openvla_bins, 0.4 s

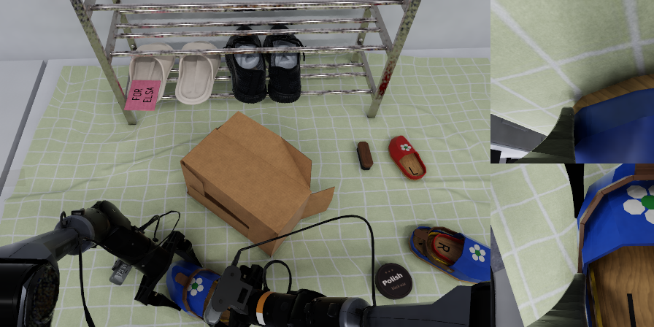R -49 259 711, -64 17 75, 38 -78 50, 78. L -121 240 743, 57 64 52, 39 -77 51, 82. Camera 777, 0 -54 -84

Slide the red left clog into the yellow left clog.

149 119 101 128 127 130 199 128 128 128 128 128 128 111
